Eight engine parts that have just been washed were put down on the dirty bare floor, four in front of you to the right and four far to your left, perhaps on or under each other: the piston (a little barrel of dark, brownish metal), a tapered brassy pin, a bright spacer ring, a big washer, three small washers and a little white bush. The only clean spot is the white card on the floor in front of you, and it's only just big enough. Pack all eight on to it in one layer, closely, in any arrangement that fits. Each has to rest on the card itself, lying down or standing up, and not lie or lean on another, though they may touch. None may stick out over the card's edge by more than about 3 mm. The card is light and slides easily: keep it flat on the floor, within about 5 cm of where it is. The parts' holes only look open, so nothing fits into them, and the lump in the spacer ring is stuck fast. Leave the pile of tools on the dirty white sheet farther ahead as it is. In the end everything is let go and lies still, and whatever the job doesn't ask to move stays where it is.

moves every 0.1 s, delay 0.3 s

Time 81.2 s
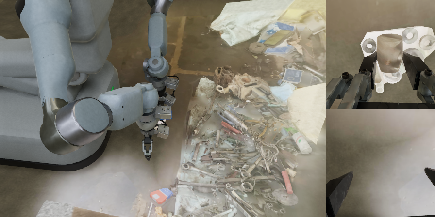C544 R482727416499600499501499400099e450607344 L492743482500600501466501406036e492624562

L498506499
L498504499
L498503499
L498502499500501501514
L499501499500501501507
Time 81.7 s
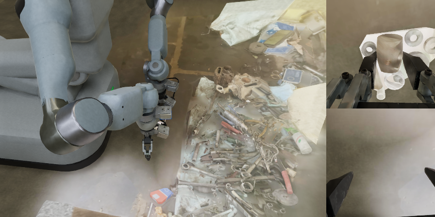C544 R482727416499600499501499400099e450607344 L493747483500600501465501406036e492625561

hold
hold
hold
hold
hold
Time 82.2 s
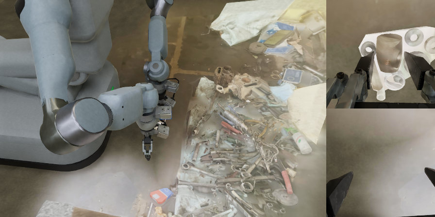C544 R482727416499600499501499400099e450607344 L492747482499600501464500407043e492625560

hold
L499495500
L500489500
L500481500
L500477499
L498475496499500499512e497497509
L497474495499500499512e496498508
L494475494499500500525
L493476493499500500519
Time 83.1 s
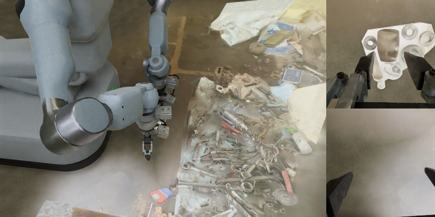C544 R482727416499600499501499400099e450607344 L492740483499600501464501407044e493623562

L495475493500500500529
L494475494500500500520
L496476493499500499527
L495478494499500500518
L497487497499500500511
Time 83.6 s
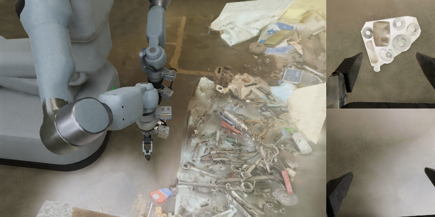C544 R482727416499600499501499400099e450607344 L489728481499600501464501407080e493621565

L500495498
hold
hold
hold
hold
